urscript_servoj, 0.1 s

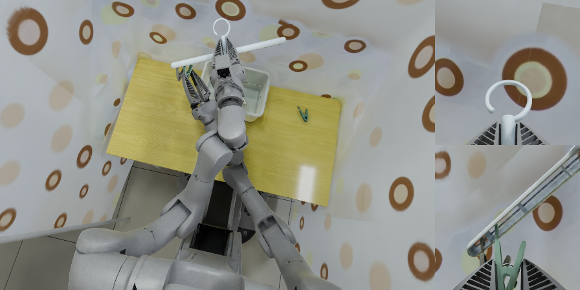R joints -72 -1 -46 -65 39 35 18, 587 203 296, 69 62 37, 72 -59 -37, 24. L joints 74 -19 26 -123 -10 52 55, 666 92 397, 93 26 -24, 31 -93 20, 14. Camera 177 7 1087, 22 5 -97, 21 -98 0
servoj([-1.2539, -0.0191, -0.7989, -1.1320, 0.6739, 0.6094, 0.3069]) # right
rq_move(203) # right
servoj([1.2859, -0.3302, 0.4620, -2.1414, -0.1801, 0.9017, 0.9686]) # left
rq_move(225) # left

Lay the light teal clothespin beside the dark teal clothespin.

servoj([-1.2678, -0.0416, -0.7988, -1.1927, 0.6829, 0.5605, 0.2858]) # right
rq_move(212) # right
rq_move(255) # left
